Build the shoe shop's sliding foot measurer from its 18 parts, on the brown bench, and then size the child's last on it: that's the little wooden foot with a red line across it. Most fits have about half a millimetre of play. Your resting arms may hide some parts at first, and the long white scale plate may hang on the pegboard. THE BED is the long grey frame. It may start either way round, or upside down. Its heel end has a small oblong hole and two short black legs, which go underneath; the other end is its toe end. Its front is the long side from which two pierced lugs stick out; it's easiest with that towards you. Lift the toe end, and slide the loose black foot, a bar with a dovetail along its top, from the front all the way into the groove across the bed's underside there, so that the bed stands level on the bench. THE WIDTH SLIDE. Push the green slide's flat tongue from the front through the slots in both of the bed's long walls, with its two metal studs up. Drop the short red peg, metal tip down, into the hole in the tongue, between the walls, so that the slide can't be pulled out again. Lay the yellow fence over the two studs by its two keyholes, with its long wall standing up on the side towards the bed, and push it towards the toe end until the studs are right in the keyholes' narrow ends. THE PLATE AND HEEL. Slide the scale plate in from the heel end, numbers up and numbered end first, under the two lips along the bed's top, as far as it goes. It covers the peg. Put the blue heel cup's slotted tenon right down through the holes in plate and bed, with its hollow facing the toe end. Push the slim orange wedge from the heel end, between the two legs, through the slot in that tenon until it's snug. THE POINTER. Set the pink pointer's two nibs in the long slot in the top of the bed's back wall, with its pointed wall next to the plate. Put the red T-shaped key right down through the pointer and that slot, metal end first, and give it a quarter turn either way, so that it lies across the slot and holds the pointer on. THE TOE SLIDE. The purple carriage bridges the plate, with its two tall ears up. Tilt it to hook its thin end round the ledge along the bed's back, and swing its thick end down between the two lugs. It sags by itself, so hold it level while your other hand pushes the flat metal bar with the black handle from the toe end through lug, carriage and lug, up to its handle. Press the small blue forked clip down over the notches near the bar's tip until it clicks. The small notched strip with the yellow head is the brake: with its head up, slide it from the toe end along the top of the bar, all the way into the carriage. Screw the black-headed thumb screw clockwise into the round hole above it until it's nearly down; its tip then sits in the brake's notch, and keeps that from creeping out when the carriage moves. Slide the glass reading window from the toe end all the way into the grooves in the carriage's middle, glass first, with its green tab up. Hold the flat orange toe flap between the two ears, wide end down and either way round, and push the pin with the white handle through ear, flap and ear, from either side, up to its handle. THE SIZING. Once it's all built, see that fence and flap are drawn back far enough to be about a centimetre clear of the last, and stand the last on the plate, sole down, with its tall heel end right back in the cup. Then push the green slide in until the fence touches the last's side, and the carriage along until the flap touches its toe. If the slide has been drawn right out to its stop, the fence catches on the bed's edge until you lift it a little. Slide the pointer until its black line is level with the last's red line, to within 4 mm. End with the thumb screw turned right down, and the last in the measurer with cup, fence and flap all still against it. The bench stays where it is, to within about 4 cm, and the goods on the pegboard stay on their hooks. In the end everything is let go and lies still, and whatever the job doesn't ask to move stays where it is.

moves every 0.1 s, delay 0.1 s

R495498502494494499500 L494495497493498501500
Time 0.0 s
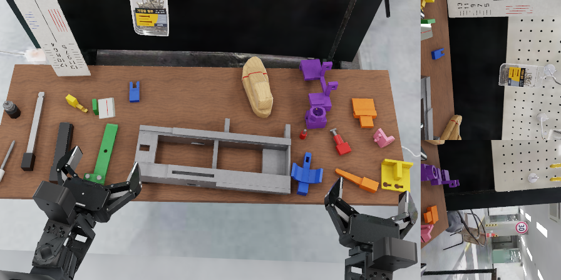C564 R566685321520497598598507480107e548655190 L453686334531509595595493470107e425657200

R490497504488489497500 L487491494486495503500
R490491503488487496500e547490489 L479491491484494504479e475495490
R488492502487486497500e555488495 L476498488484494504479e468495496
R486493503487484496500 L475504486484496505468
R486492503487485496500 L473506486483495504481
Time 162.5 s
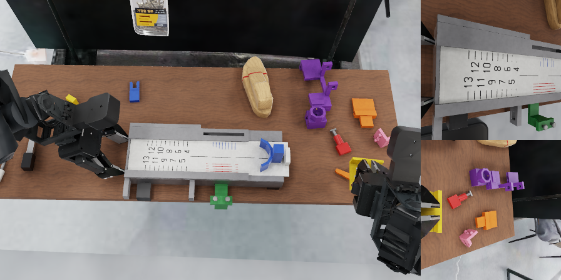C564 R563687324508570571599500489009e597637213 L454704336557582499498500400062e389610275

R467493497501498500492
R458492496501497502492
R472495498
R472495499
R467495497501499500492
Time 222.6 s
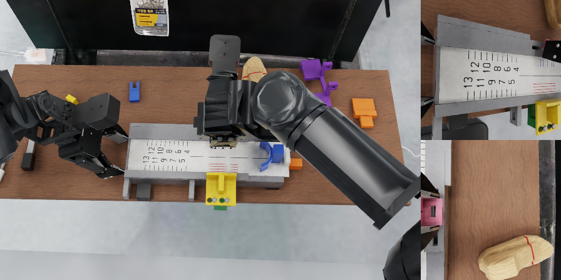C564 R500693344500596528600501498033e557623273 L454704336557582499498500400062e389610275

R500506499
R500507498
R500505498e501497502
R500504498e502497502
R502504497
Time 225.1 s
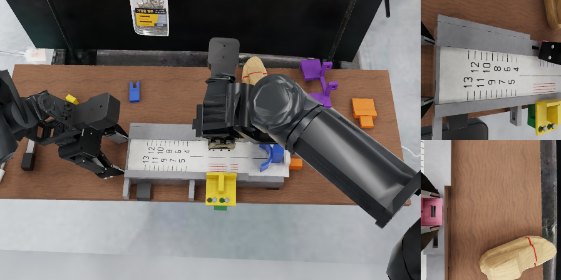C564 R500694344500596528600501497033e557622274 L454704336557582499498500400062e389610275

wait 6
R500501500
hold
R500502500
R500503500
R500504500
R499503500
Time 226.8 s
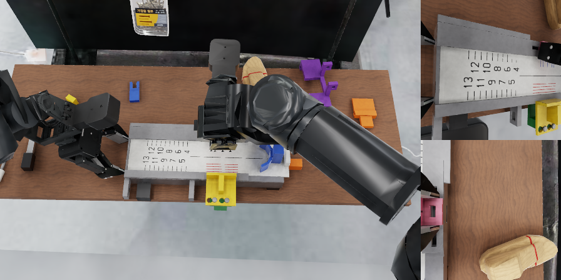C564 R500695344501596528600500498033e557621275 L454704336557582499498500400062e389610275

R499500499499500500515
R499500499499500500515
R499500500500499500513
hold
R500499502
R500499502
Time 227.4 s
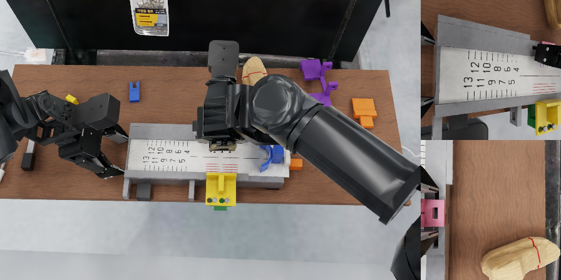C564 R500696343500596527600500498047e558620275 L454704336557582499498500400062e389610275

R500499502
R500483499
R500466496
R509461486
R520465475
R530484475503499501500
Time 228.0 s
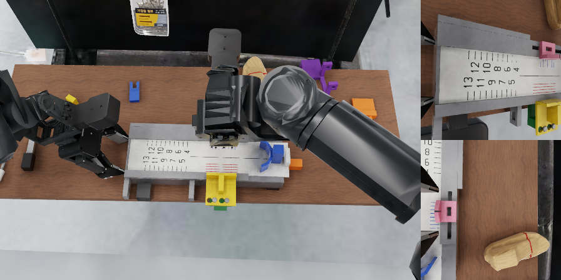C564 R502683339501596528600500499047e564619273 L454704336557582499498500400062e389610275

R533498481507498502500
R536504482508498502500e548499475
R524503487505499501500e532495485
R526505491507498500500
R529506492511496502500
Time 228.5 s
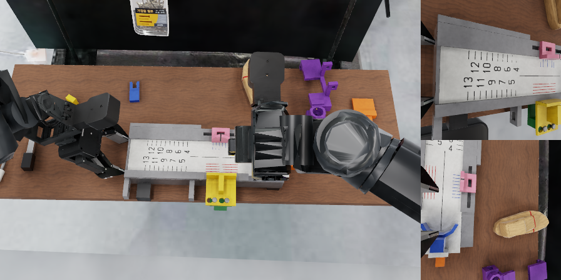C564 R515681331497592539600502503047e585619262 L454704336557582499498500400062e389610275

R535510489510497502500
R536511490511497502500
R537511492512496502500
R534511491509497502500
R533512492510497502500
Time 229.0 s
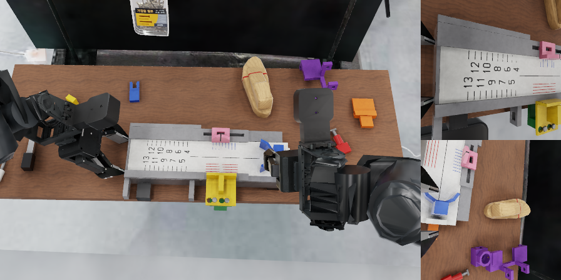C564 R530683328489580559599505511047e600617247 L454704336557582499498500400062e389610275

R535513494513496502500
R531515492509497501500
R531516493509497501496
R533513498513495503500
R530515495508497501500
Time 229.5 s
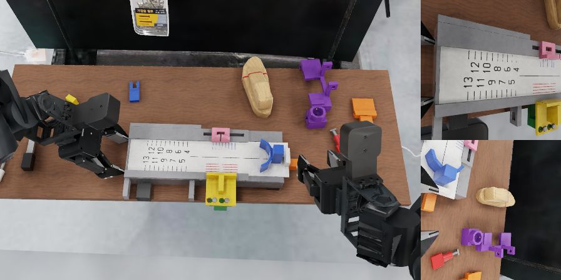C564 R543687328480563575598506521045e609614233 L454704336557582499498500400062e389610275

R531517497509498501500e504504481
R531514503515496503500e501509482
R527517498508498501500
R521517499507498501500
R519510506511496502500
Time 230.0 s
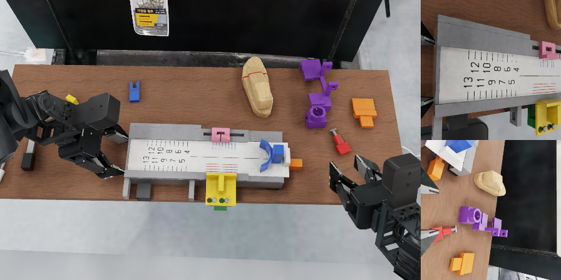C564 R557692329473546585596503529044e611616225 L454704336557582499498500400062e389610275

R520516503509497501500
R513513505507498501500
R506512506505499501500
R504509507504499501500
R503507506503499501500
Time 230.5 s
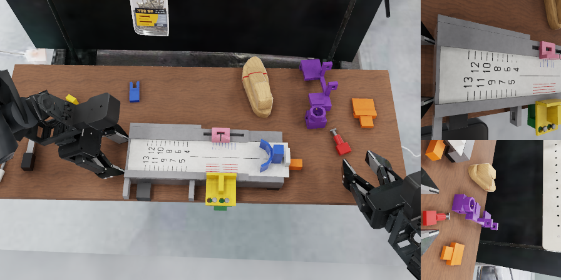C564 R563696332467532589594501534044e607623225 L454704336557582499498500400062e389610275

R503506505503499501500
R502505505503499501500
R503505505503500501500
R503505505503500501500
R502504502
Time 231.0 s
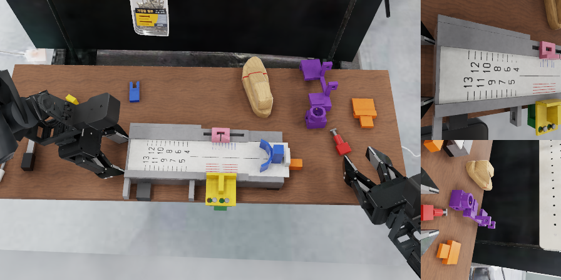C564 R565698335465526590593500536044e603628227 L454704336557582499498500400062e389610275

R501502501
hold
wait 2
R497507508
R493513515
R491511517
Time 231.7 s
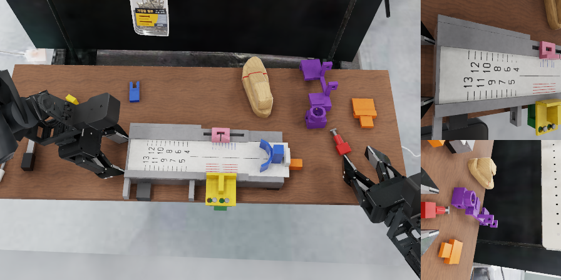C564 R564701337465526590593500536044e600631229 L454704336557582499498500400062e389610275

R493508515
R496507512
R497505510
R498502507
R499499504500500501460
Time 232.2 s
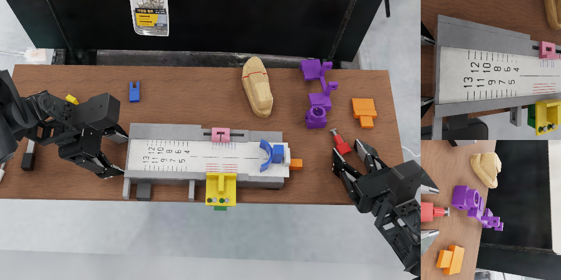C564 R562706342465526590593500536044e593636233 L454704336557582499498500400062e389610275

R500498502500500501460
R501499502500500500469
R501499501501500500477
R501499501501500500478
R500499501500500500478
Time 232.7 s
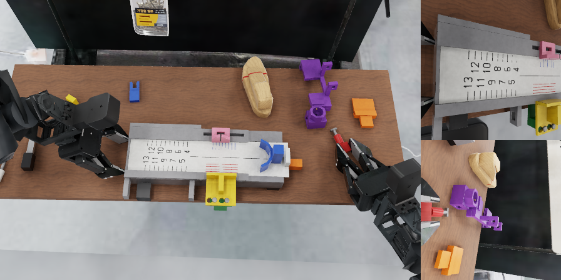C564 R562706343465525590593500536023e593636233 L454704336557582499498500400062e389610275

R500492500
R500484501
R502487501
R502494501
hold
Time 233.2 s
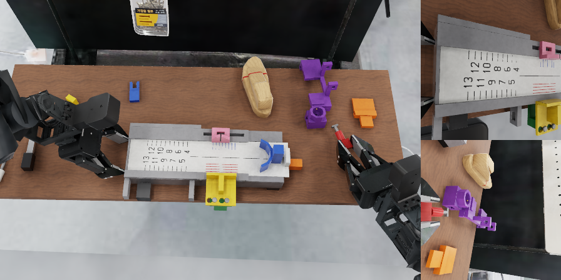C564 R561702343465525590593501537023e596633233 L454704336557582499498500400062e389610275

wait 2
R503491495501496495490
R506484489502491490490
R507482491503488487490
R502486494503487486490
R497487497503486487490
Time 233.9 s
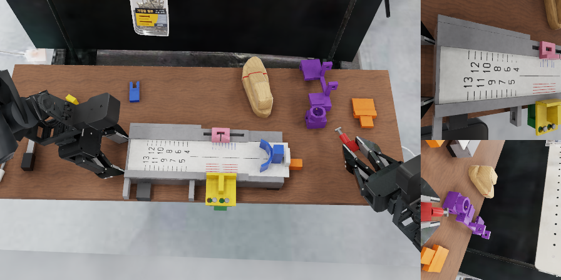C564 R562697339457529585586486549023e602627232 L454704336557582499498500400062e389610275

R496487498503486487490
R496487499504487486490
R494487499504487486490
R493488500503486487490
R492487501503486487490
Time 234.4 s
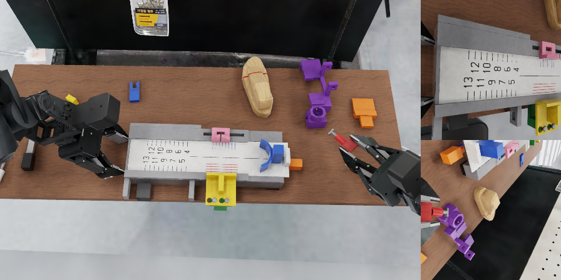C564 R559692338445539574565464567023e607619233 L454704336557582499498500400062e389610275

R491488501504487487490
R490488501504487487490
R489489501503486486490
R489488502503486486490
R488487502504487487490
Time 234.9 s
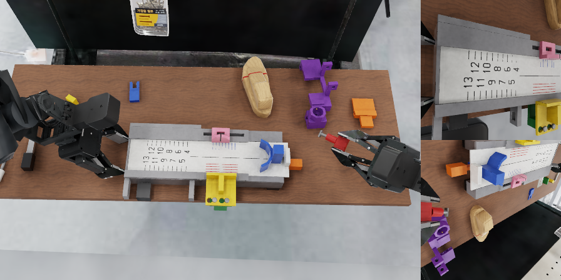C564 R554688337439551560534448579023e609613236 L454704336557582499498500400062e389610275

R488489501504487487490
R487490501503486487490
R487489502503486487490
R484489503504486487490
R483490503504486487490e495500509
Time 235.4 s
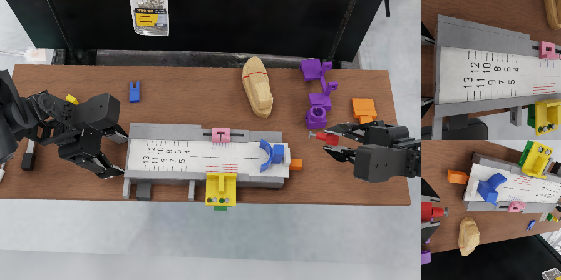C564 R548684337440564547500441580023e609609240 L454704336557582499498500400062e389610275

R482490502503486487490e494500510
R482490502503486488490
R482490502504486488490
R482490502504486488490
R481491502503486487490
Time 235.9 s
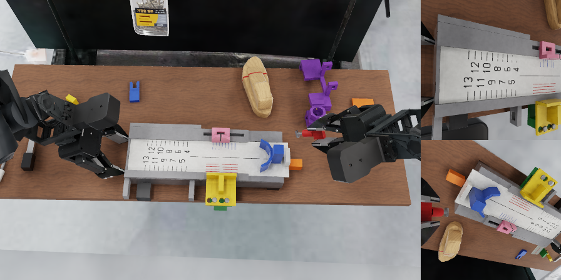C564 R541681338447577536465442573023e606608246 L454704336557582499498500400062e389610275

R480491503503486487490
R479491502504485487490
R480492502504485487490
R480492502503486487490
R480493503503486487490
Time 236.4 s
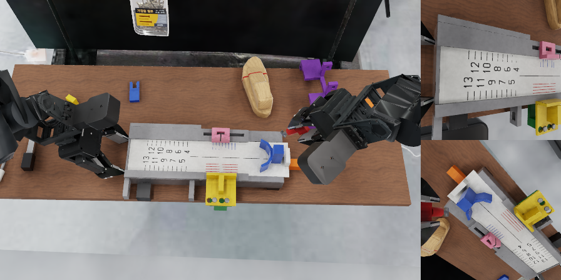C564 R533678338460588527434452558023e601606255 L454704336557582499498500400062e389610275

R480493503503485487490
R480494503503486487490
R479494504504486487490
R478495503503486487490
R479495503503486486490
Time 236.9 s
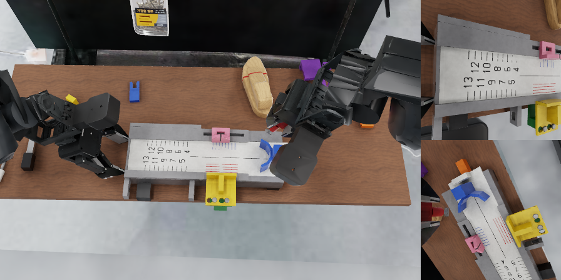C564 R524675339477594523412469537023e592603265 L454704336557582499498500400062e389610275

R478495503504485486490
R477496503503485487490
R477497503503486487490e469498518
R475499504503487487490e466499517
R470501503503487488490
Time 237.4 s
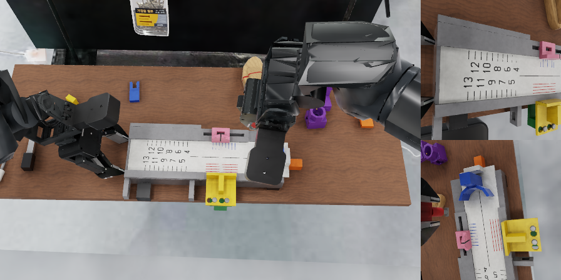C564 R515674341495597524401493512023e579601275 L454704336557582499498500400062e389610275

R481500502502492493490
R486505501501497498490
R490511503
R487514500
R489513499
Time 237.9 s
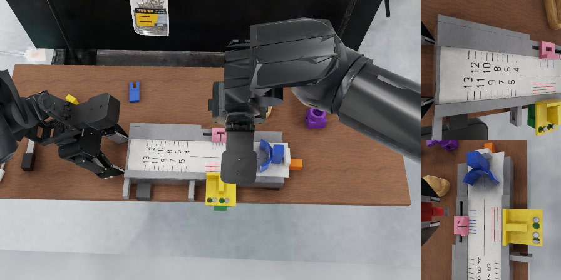C564 R506676343501597526400501502023e569601280 L454704336557582499498500400062e389610275

R492510499
R493508499
R494508499
R494508499
R494508499
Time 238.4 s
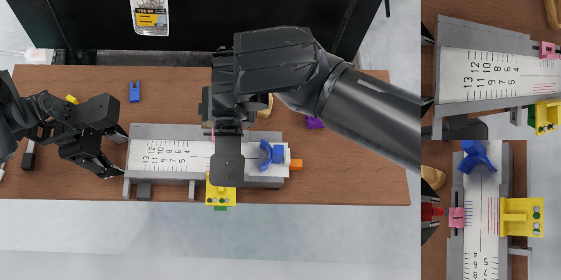C564 R503680343501597526400501502023e565603280 L454704336557582499498500400062e389610275

R495507499
R497505499
R499503499
R499502499
R499502499
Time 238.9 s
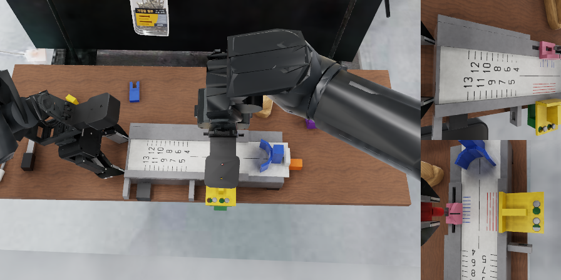C564 R501682343501597526400501502023e563604281 L454704336557582499498500400062e389610275

R499502499
R500502499
R500502499
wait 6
R500503500501501500490
R499505500502501501490
R499504498
hold
hold
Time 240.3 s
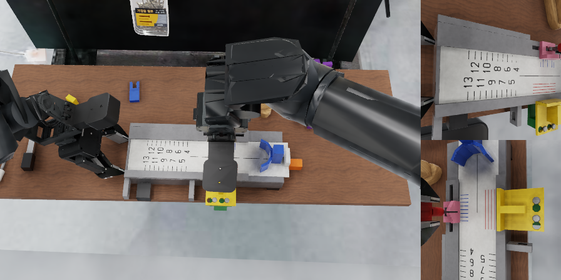C564 R501683343501596527400500503023e564605280 L454704336557582499498500400062e389610275

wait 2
R500500500
R499500501498500499490
hold
R499498502
R500498501
R500498501
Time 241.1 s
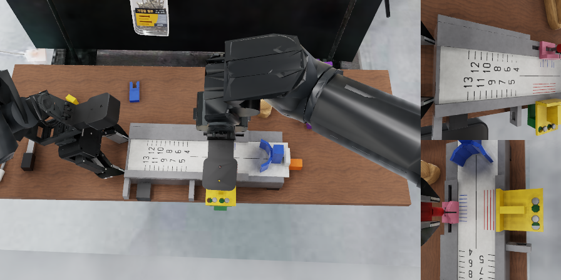C564 R501684343501597526400501503023e563605281 L454704336557582499498500400062e389610275

hold
hold
hold
R499499500501500501490
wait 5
R501500499
R501501499
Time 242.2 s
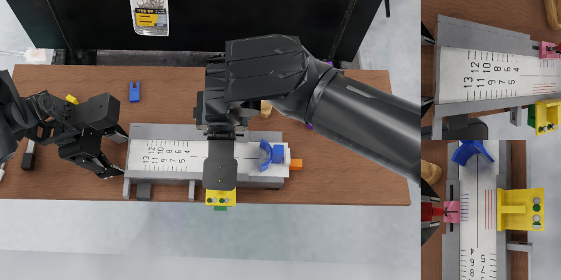C564 R501683343501596526400500503023e563605280 L454704336557582499498500400062e389610275

R500502500
R500504500
R500505500
R500507500
R500507499
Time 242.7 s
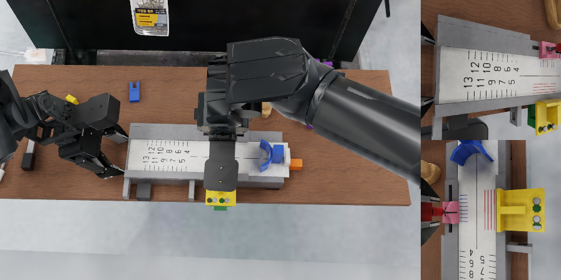C564 R501684343500596527400500503023e563605280 L454704336557582499498500400062e389610275

R500505499
R499503499
R499501500
R500501500
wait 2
R500503499
R500504499
R500506499
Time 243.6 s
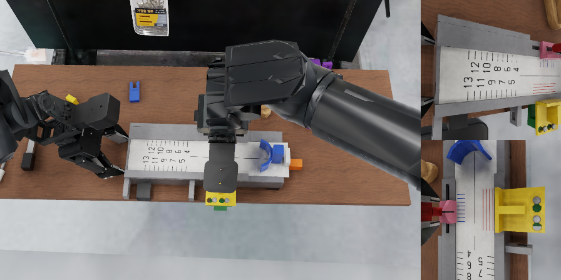C564 R501686343501596527400500503023e563606280 L454704336557582499498500400062e389610275

R500507499
R500506499
R499505499
R499504499
R500502499
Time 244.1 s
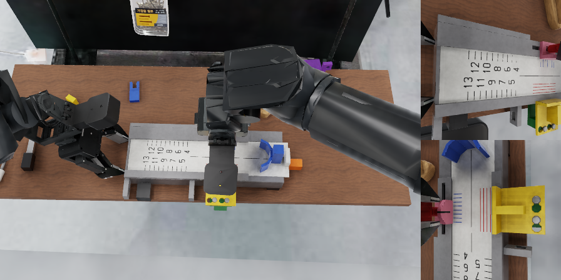C564 R501688343501596527400500503023e562606280 L454704336557582499498500400062e389610275

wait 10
R501501500501491500490
R502501500501483500490
R503501500500481500490
R503501500500481499490
R503501501500481499490
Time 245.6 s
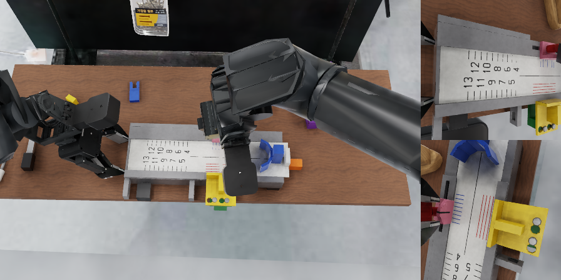C564 R501688343493596527402499480023e562603281 L454704336557582499498500400062e389610275

R504501501500480499490
R504501501500480499490
R504501501500481498490
R504501501500481498490
R504501501500481498490
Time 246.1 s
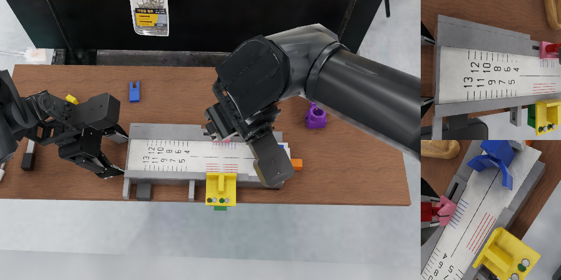C564 R501688343484596523416499446023e560597283 L454704336557582499498500400062e389610275

R504501501501481499490
R504501501501480499490e499495501
R503501501501480499490
R503501501500481499490
R503501501500481498490
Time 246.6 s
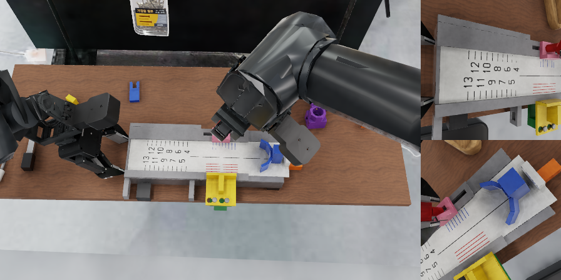C564 R501688344476596516441499419023e558593284 L454704336557582499498500400062e389610275

R503501501501481498490
R502501501501481499490
R502501501501480499490
R502501501501480499490
R502501501500481499490
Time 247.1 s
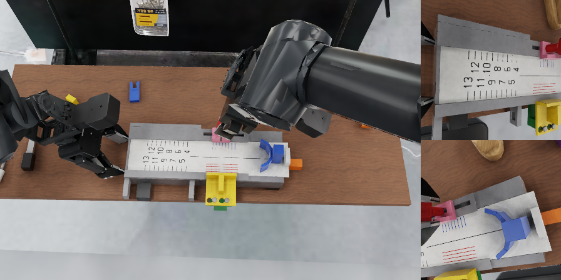C564 R502688344472596508474500403023e558590285 L454704336557582499498500400062e389610275

R501501501500481499490
R501501501501481499490e499507499
R501501501500489499490e501507499
hold
hold
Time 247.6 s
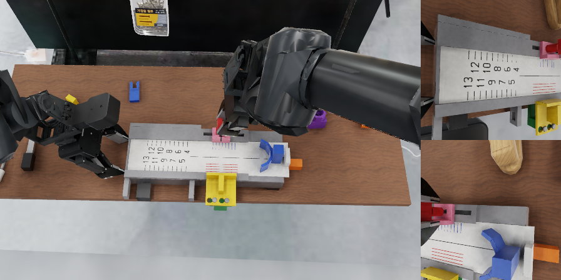C564 R502688345472596500502501400023e557591285 L454704336557582499498500400062e389610275

hold
hold
R500501500501501499490
R499501499501503499490
R498500499501503499490
R497500499501502499490
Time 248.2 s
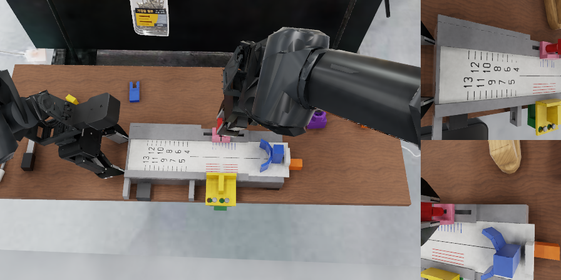C564 R502688345473596501499501400023e557590285 L454704336557582499498500400062e389610275

R497500499
R497500499
R497500499
R497500499
R497500499
R497500499
R497500499
R497500499
R497500499
R497500499
R497500499
R497500499
R497500499
R497499499
R497498499
R497498499
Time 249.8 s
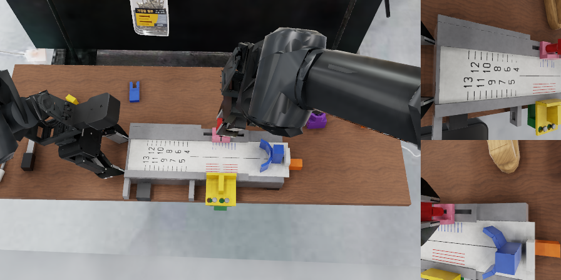C564 R502688345474596502497502400023e557590285 L454704336557582499498500400062e389610275

R497499499
R497499499
R497499499
R497499499
R497499499
R497499499
R497499499
R497499499
R497499499
R497499499
R497499499
R497499499
R496499500
R495499500
R496499500
R498499500
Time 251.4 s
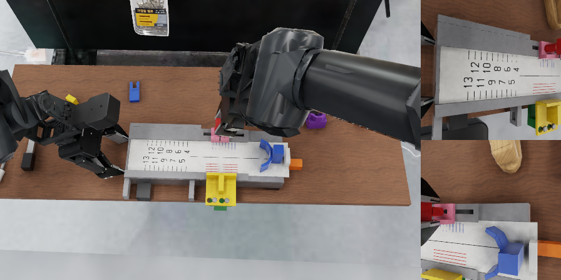C564 R501688345474597502498502400023e556590285 L454704336557582499498500400062e389610275

R498499500
R498499500
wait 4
R502499500500501501490
R504499500
R505500500
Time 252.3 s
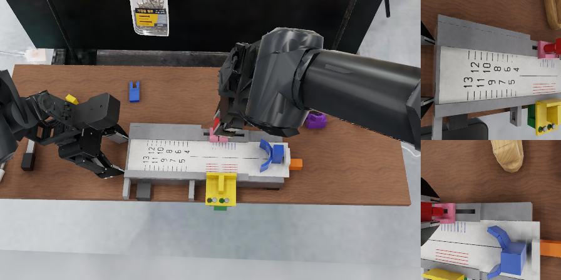C564 R501688345473596502497502400023e556590285 L454704336557582499498500400062e389610275

R506500500
R504500500
R503499501
R502499501
R502499501
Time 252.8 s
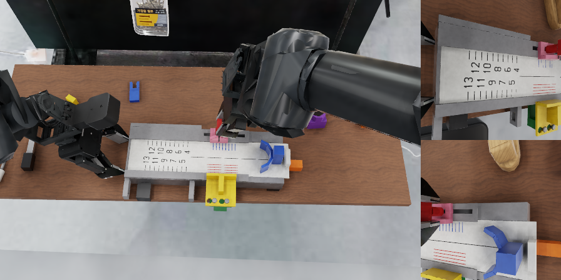C564 R502688344473596502497502400024e557590285 L454704336557582499498500400062e388609274

R502499501
R502499501
R502500501
R502500501
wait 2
R501500501500500500515 L492493499500499499500
R501500501500500500515 L483485499500497499500
R501500501500500500513 L480485501501489500500
L484489500501483500500
R502491501 L485493496500482499500
R504482501 L483494496501481499500
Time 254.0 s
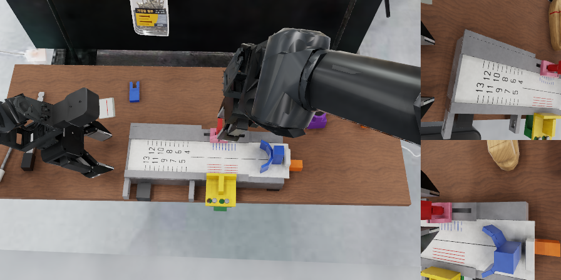C564 R502688344473596502497501400037e558590285 L447699336557582510517500401062e380606269

R504476503 L481496494501481500493
R503475503e512490498 L481497492500482500493
R501484502496519501500e503501499 L481497493500482499491
R499494502490538502500 L480497493500482499494
R496500500488542501500 L478498492500481500493
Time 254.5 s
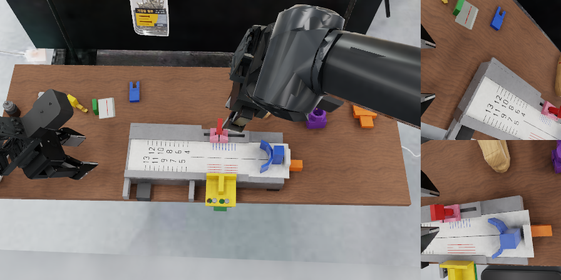C564 R505679344473596502477496403037e560587284 L437697335551581530550501413053e371603260

R495501500488542501500 L478497493500481500495
R494501499488543502500 L478498492500482499493
R496502500487544502500 L478498492500482499495e490501480
R495502499486544503500 L478499492500481500494
R496503498487544503500 L478499492500481500500
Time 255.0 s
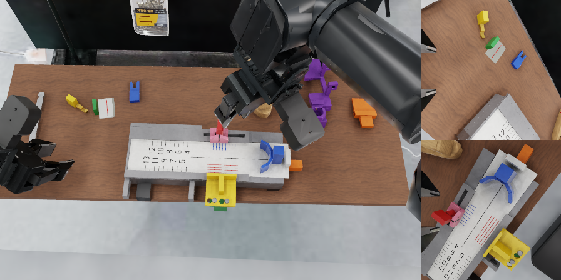C564 R505678345474596503416479451037e552595284 L425695332537580547577501436043e365602251

R498504497486545502500 L479499493500482499493
R501504496484551502500 L479499494500482499495
R505505495481556502500e544553475 L480499494500481500495
R508506489478559503500e544551471 L481500494500481500500
R509508485477556503500e534544471 L483501495500482499500
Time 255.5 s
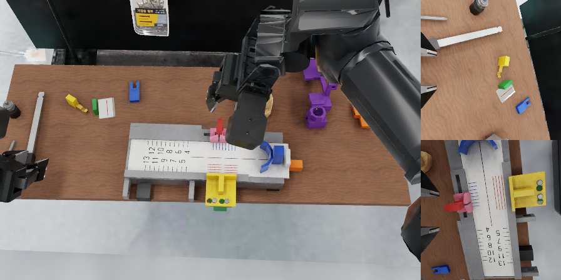C564 R502678348473596507407472523037e558610279 L414694330519580557595501467036e362601244

R505506486479553503500e520537475 L483503495500482499500
R501504488482552503500e507530480 L485507499501482500500
R499503490483551502500e497524485 L488512501500483500500
R498502492484550502500 L495510500499491499500
R495501493485549503500 L498505499
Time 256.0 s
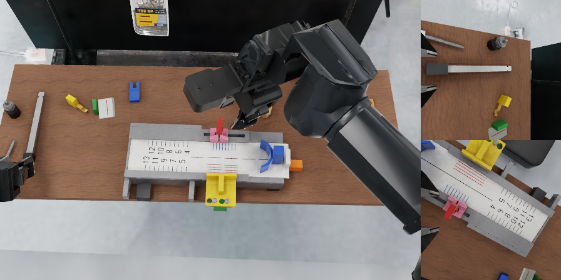C564 R505679346474596504462486591037e565624270 L407697330501579561600500498035e362603243

R497499496492535505500 L498501499
R501498499500521507500
R511500503503517507500
R517503503503517506500e514510488
R520503504503517506500e514509488
